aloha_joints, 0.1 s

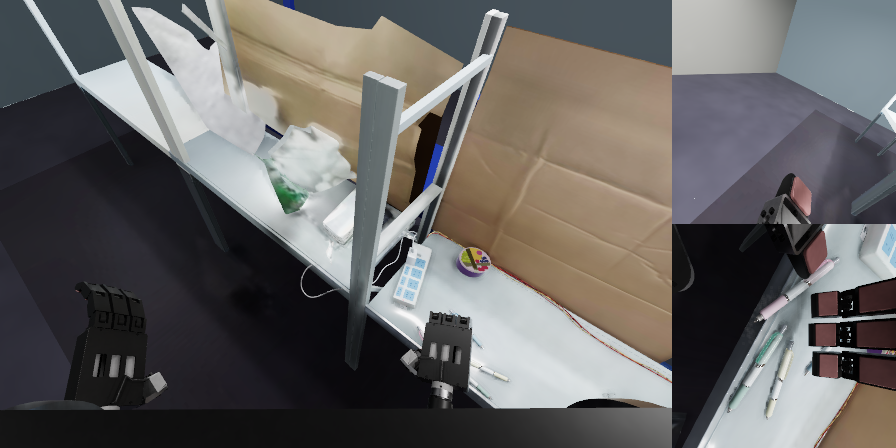R joints 87 -117 -53 -38 -25 -69 -29, 416 -273 38, 75 38 -54, 43 -90 -4, 33, tips -23 92 161, -34 124 153, -40 145 130, -37 165 105. L joints 95 61 140 116 79 -70 145, 319 485 220, 56 0 -83, -53 -77 -36, 122, tips -34 -91 164, 69 -223 214, 65 -250 188, 62 -267 155. Torso joints 13. Base. Camera 111 0 929, 64 0 -77, 0 -100 0
[1.655, 1.073, 2.451, 2.029, 1.376, -1.220, 2.528, 1.00, -0.034, -0.091, 0.164, 0.069, -0.223, 0.214, 0.065, -0.250, 0.188, 0.062, -0.267, 0.155, 1.518, -2.037, -0.925, -0.669, -0.433, -1.208, -0.510, 0.28, -0.023, 0.092, 0.161, -0.034, 0.124, 0.153, -0.040, 0.145, 0.130, -0.037, 0.165, 0.105, 0.013, 0.000, 0.000, 0.000]

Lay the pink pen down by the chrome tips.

[1.655, 1.073, 2.451, 2.029, 1.376, -1.219, 2.528, 1.00, -0.034, -0.091, 0.164, 0.069, -0.223, 0.214, 0.064, -0.250, 0.188, 0.062, -0.267, 0.155, 1.528, -2.028, -0.920, -0.645, -0.432, -1.219, -0.513, 0.28, -0.023, 0.092, 0.161, -0.034, 0.124, 0.153, -0.040, 0.145, 0.130, -0.038, 0.165, 0.104, 0.013, 0.000, 0.000, 0.000]
